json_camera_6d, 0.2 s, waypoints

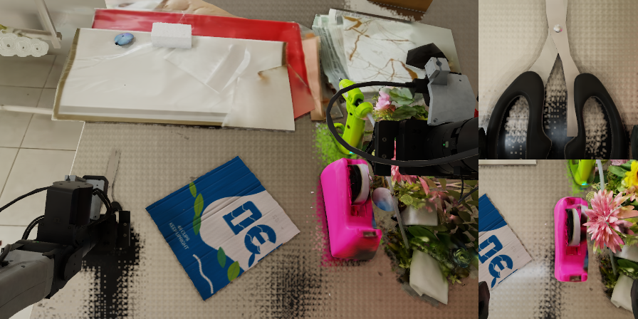R 234 -7 503, -9 6 99, 99 5 9, 98. L -280 123 716, -9 -7 99, 100 2 9, 98. Camera 714, 9 -53 -84
{"right": {"position": [0.234, -0.007, 0.503], "rotation": [0.042, -0.997, 0.062, 0.995, 0.047, 0.091], "gripper": 0.098}, "left": {"position": [-0.280, 0.123, 0.716], "rotation": [0.029, -0.997, -0.068, 0.996, 0.023, 0.090], "gripper": 0.098}}

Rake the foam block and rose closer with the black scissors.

{"right": {"position": [0.234, -0.007, 0.503], "rotation": [0.042, -0.997, 0.062, 0.995, 0.047, 0.092], "gripper": 0.098}, "left": {"position": [-0.282, 0.129, 0.720], "rotation": [0.037, -0.998, -0.044, 0.995, 0.033, 0.090], "gripper": 0.098}}
